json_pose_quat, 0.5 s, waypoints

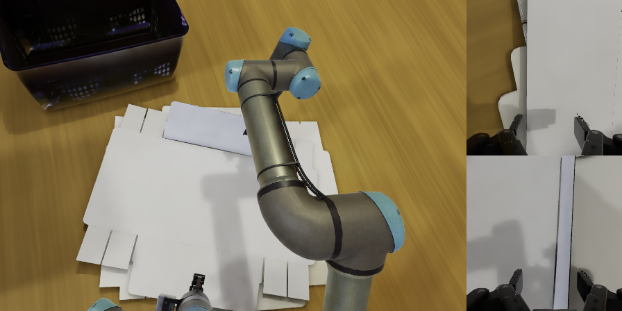R 708 -258 159, -27 26 -93, 94 -14 -31, 67. L 237 -82 59, 31 -7 -95, 93 -21 32, 62. Camera 136 -5 1114, 43 -18 -88, -8 -98 16
{"right": {"position": [0.708, -0.258, 0.159], "rotation": [0.190, -0.754, -0.628, 0.021], "gripper": 0.067}, "left": {"position": [0.237, -0.082, 0.059], "rotation": [0.125, 0.770, 0.617, 0.100], "gripper": 0.062}}

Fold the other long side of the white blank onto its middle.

{"right": {"position": [0.702, -0.257, 0.152], "rotation": [0.190, -0.753, -0.629, 0.022]}, "left": {"rotation": [0.126, 0.770, 0.617, 0.101]}}
